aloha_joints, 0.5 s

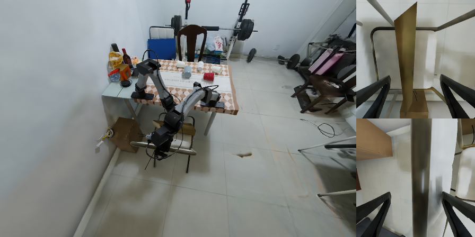R joints 149 145 137 -58 4 61, -497 4 81, -32 28 -90, 94 0 -33, 98. L joints -121 121 57 -14 -8 -31, -170 -18 -80, 1 -25 -97, -100 -2 0, 98. Camera -718 -129 737, 58 9 -81, 16 -99 0
[-2.109, 2.107, 1.000, -0.252, -0.136, -0.546, 1.00, 2.599, 2.523, 2.389, -1.004, 0.076, 1.065, 1.00]

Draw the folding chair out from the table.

[-2.004, 2.302, 1.154, -0.364, -0.029, -0.448, 1.00, 2.566, 2.538, 2.405, -1.007, 0.032, 1.029, 1.00]
